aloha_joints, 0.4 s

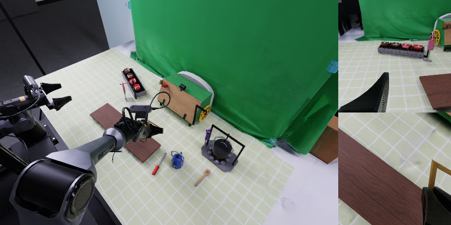R joints 31 97 -56 9 19 -21, 352 -74 101, 46 33 -83, 67 -73 8, 5. L joints 4 0 2 -12 15 15, 181 297 168, 98 1 -19, 1 -100 -3, 100. Camera 125 -444 698, 45 48 -75, 74 -68 0
[0.065, -0.007, 0.032, -0.214, 0.256, 0.256, 1.00, 0.549, 1.690, -0.978, 0.164, 0.329, -0.370, 0.05]

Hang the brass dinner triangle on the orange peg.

[0.065, -0.007, 0.032, -0.214, 0.256, 0.256, 1.00, 0.498, 1.646, -0.837, 0.248, -0.032, -0.202, 0.00]
